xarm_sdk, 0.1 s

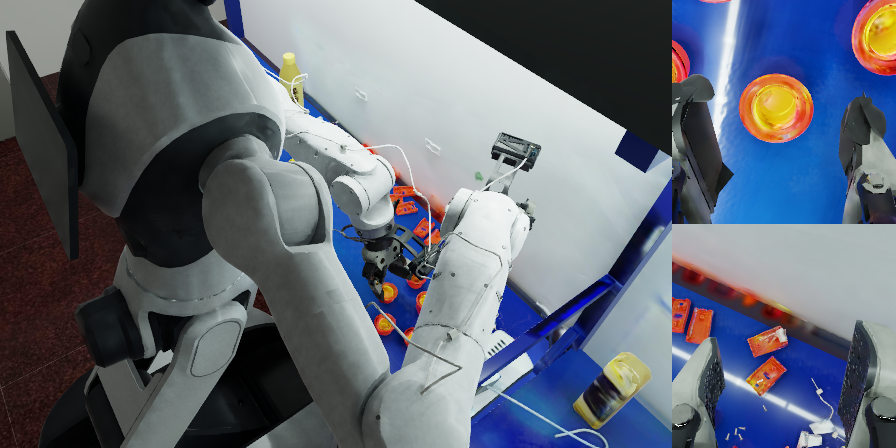R 435 -283 260, 74 35 -57, 42 -91 0, 59. L 263 -197 56, 8 -33 -94, -97 -25 1, 57. Camera -170 -635 941, 37 54 -75, 82 -57 0
right.set_servo_cartesian([435.3, -283.2, 259.9, 179.9, -54.9, 25.1])
right.set_gripper_position(419)
left.set_servo_cartesian([262.9, -196.9, 55.7, 179.6, -20.0, -75.4])
left.set_gripper_position(404)

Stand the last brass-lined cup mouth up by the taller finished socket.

right.set_servo_cartesian([436.5, -285.5, 260.2, 180.0, -54.8, 25.0])
right.set_gripper_position(424)
left.set_servo_cartesian([264.4, -195.9, 71.3, 179.6, -20.2, -75.2])
left.set_gripper_position(411)
